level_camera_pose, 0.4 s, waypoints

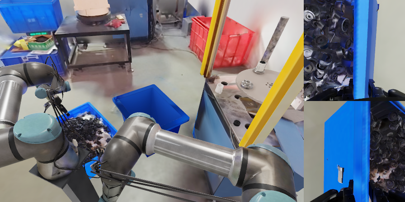R -341 1021 605, -47 71 52, -48 -70 53, 30. L -693 1017 989, 41 90 -15, -64 40 66, 27. Camera 1236, 0 66 75, 100 0 0
R415755401453571552452430553030 L327754497541590485436540566027

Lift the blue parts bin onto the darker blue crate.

R413752401450569552453428551000 L327754495542589485436541565000
